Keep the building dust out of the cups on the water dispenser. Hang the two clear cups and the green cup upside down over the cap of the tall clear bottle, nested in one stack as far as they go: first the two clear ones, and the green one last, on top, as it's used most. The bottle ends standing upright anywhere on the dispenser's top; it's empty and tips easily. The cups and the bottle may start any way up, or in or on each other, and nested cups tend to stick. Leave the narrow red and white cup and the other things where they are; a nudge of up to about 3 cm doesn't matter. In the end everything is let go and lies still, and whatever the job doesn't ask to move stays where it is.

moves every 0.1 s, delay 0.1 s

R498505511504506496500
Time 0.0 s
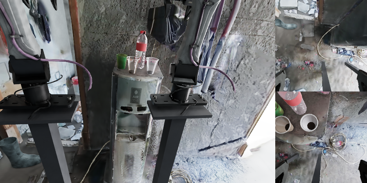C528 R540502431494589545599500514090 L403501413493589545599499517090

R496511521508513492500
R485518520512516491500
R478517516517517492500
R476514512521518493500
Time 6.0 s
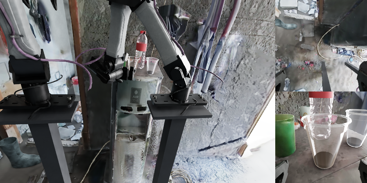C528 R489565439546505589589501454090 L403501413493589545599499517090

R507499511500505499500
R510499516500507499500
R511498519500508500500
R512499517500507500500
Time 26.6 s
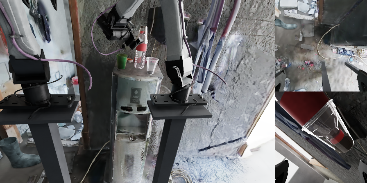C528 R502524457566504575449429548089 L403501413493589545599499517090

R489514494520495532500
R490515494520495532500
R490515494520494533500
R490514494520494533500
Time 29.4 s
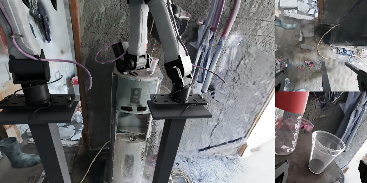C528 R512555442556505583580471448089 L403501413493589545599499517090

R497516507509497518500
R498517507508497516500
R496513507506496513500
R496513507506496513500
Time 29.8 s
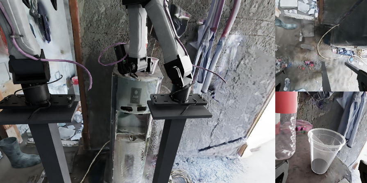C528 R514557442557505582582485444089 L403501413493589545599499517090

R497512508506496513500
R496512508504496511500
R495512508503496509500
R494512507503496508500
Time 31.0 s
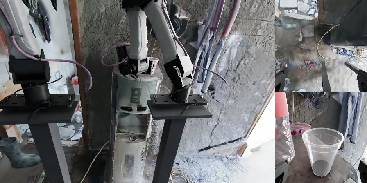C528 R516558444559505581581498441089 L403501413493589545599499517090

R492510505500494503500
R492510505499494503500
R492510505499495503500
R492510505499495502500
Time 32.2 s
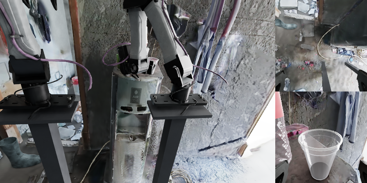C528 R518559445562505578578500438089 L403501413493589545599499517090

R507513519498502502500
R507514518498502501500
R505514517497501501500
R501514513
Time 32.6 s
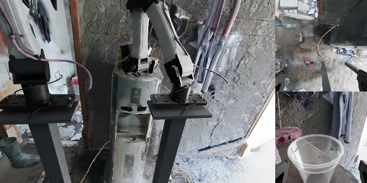C528 R523559450568505573573501431089 L403501413493589545599499517090

R499514511498498501500
R498514511499498502500
R499514512499498502500
R500513512499498502500
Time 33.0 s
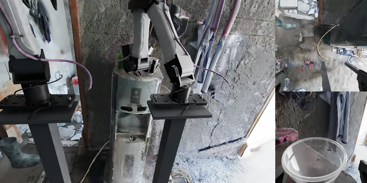C528 R525559452571505570570501429089 L403501413493589545599499517090

R501513511499498502500
R498514510499497502500
R496514509498496501500
R495514509498496501500
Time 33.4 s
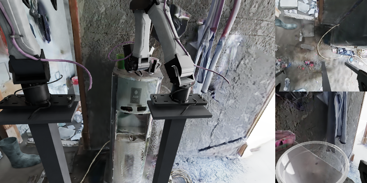C528 R527559454573505568568502427089 L403501413493589545599499517090

R495513508498496501500
R494513507498496501500
R494513506498495501500
R494513506498495501500
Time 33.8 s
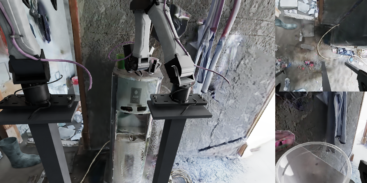C528 R527559455574505567567501426089 L403501413493589545599499517090

R494513506499495502500
R494513506499495502500
R494513506498495502500
R494513506498495502500
R494512506499495502500
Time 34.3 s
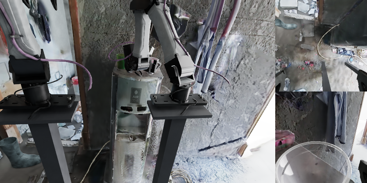C528 R527560454574505567567500426089 L403501413493589545599499517090

R493511507500495502500
R493511507500495503500
R493511507500495502500
R494511506500495502500
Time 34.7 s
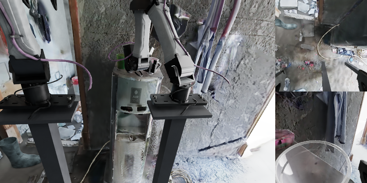C528 R527560454574505567567500426089 L403501413493589545599499517090

R493511506500495502500
R494511506499495502500
R494511506499495502500
R494511506499495502500
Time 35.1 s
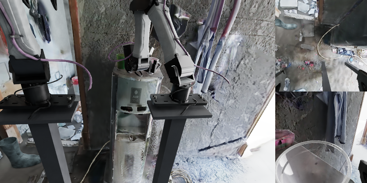C528 R527560454574505567567500426089 L403501413493589545599499517090

R494511506499495502500
R494511506499495502500
R494511506498494503500
R494509505498494503500
R496507504498495502500
R497504503499497502500
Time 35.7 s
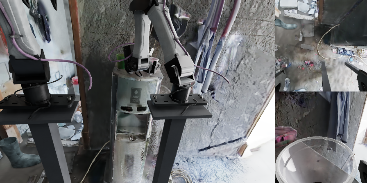C528 R526561455572507570570499428089 L403501413493589545599499517090

R498503503500497502500
R498502502
R498501502
R498501502
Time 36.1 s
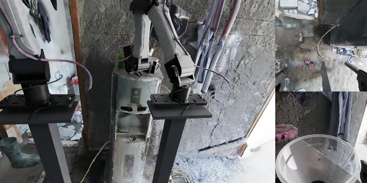C528 R526562456571508570571499429089 L403501413493589545599499517090

R498501501
R498501501
R498501501
R498500501
R498501501
R498501501
R498501501
R498500501
R498500501501499502495
R498500501501499502495
R499500501501499502492
R498500501501499501492
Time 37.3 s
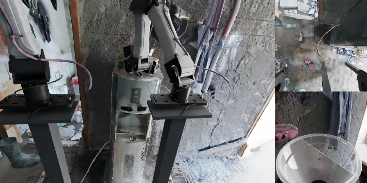C528 R526562456570508571571499429084 L403501413493589545599499517090

R498499501501499501492
R498499501501499501492
R498499501501499501492
R498500501501499501492
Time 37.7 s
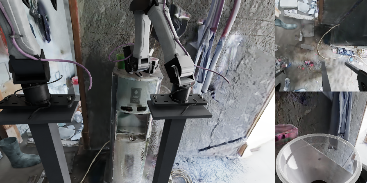C528 R526562456570508571571499429072 L403501413493589545599499517090

R498499501501499501492
R499500501501499501492
R499500501501499501492
R498500501501499501495
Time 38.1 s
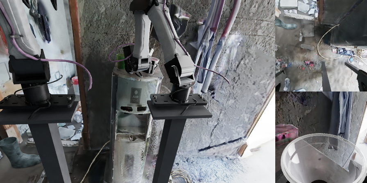C528 R526562456570508571571500429064 L403501413493589545599499517090

R498500501501499501495
R499500501500499501506
hold
hold
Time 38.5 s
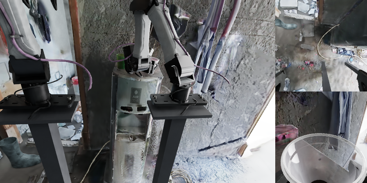C528 R526562456570508571571500429063 L403501413493589545599499517090

hold
hold
hold
hold
hold
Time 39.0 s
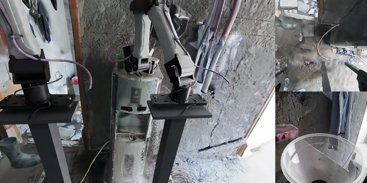C528 R526562456570508571571500429063 L403501413493589545599499517090

hold
hold
R501492499494499495500
R503485496488500489500
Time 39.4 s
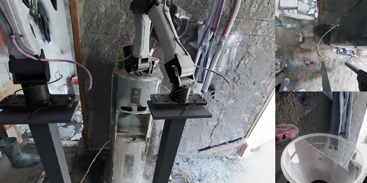C528 R526562456570509571571499430063 L403501413493589545599499517090

R504477494483501483500
R505475492480501479500
R506476490477501476500
R507476487475501474500
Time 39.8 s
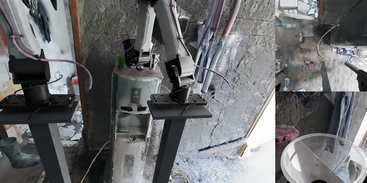C528 R526555455569510571572484432063 L403501413493589545599499517090

R506474487475502473500
R506472487475502473500
R506472488475502472500
R505471489475502472500
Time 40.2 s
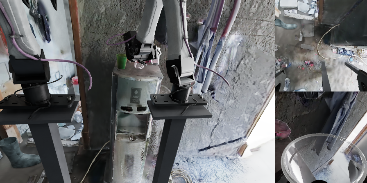C528 R528547453571511570567456440063 L403501413493589545599499517090

R503469492476502472500
R501467494477502473500
R499467495477501473500
R499466495477501473500
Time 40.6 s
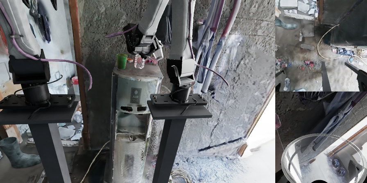C528 R529539451572511568555431453063 L403501413493589545599499517090

R499466496477501473500
R499466497477502473500
R498466498478502474500
R497466499478502474500
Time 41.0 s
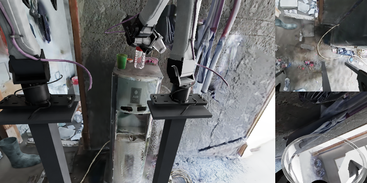C528 R529531451573511567540413472063 L403501413493589545599499517090

R497467499478501474500
R497466499478501474500
R497466500478501474500
R497465501479501474500
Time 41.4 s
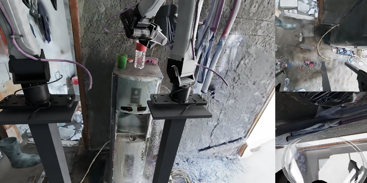C528 R528523453574512566522403493063 L403501413493589545599499517090

R496466502479501474500
R496467502478501474500
R495466504479501475500
R495469505478501475500
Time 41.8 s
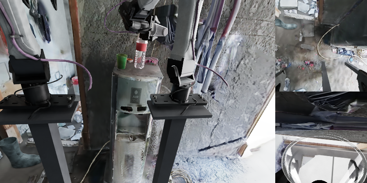C528 R527515455575511565503401513063 L403501413493589545599499517090

R495474505477501473500
R494478507476501472500
R493481508475501472500
R493480509475502472500
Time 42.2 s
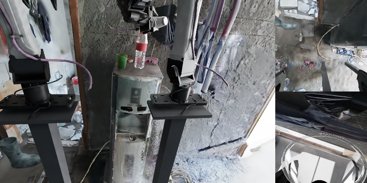C528 R525507457576511565485407533063 L403501413493589545599499517090

R493480509476502473500
R494481508476501472500
R494483508475501472500
R493484509475501472500
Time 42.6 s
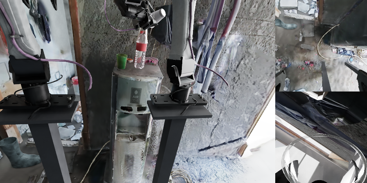C528 R523502461577511563469420552063 L403501413493589545599499517090

R491484511476501472500
R491486511475500472500
R491487511475500471500
R490487512475500471500
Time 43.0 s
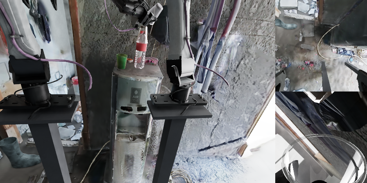C528 R520498464577511562455440566063 L403501413493589545599499517090

R489489513477501472500
R489491513478501473500
R490493513479501474500
R491494512480501475500
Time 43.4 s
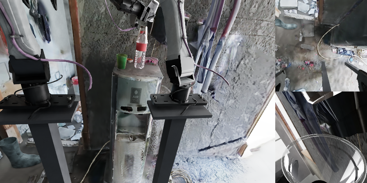C528 R517496469578511562445463575063 L403501413493589545599499517090

R494494507485501480500
R494495507487501481500
R494496507489501482500
R494496507491501484500
